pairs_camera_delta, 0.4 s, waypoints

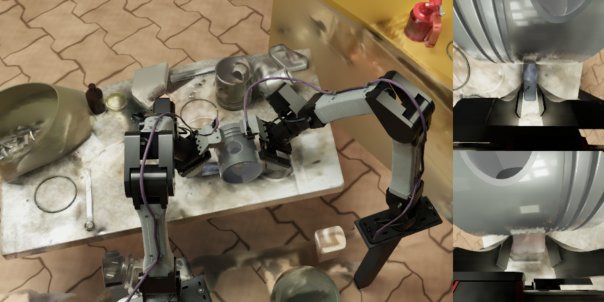R 107 19 1488, -61 51 60, -14 -82 56, 78. L -75 46 1466, 62 32 71, 22 80 -56, 31. Camera 1273, 1 -55 -84

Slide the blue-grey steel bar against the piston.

R: position x=+8 y=-3 z=+2 rotation rx=+0.5 ry=+0.3 rz=+1.6 grip=-18 | L: position x=+17 y=+0 z=+4 rotation rx=+0.5 ry=+2.4 rz=-0.1 grip=-16
